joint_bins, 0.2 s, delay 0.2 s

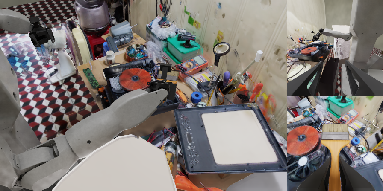R joints -12 -2 6 91 35 -38 62, 651 -76 173, 48 56 -68, 77 -64 2, 22. L joints -49 57 17 -94 66 -33 91, 256 414 226, 13 -99 6, -99 -13 0, 61. Camera 290 -608 835, 30 60 -74, 90 -44 0

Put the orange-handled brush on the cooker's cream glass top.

123 135 111 119 127 125 108 19 128 128 128 128 128 128 128 176
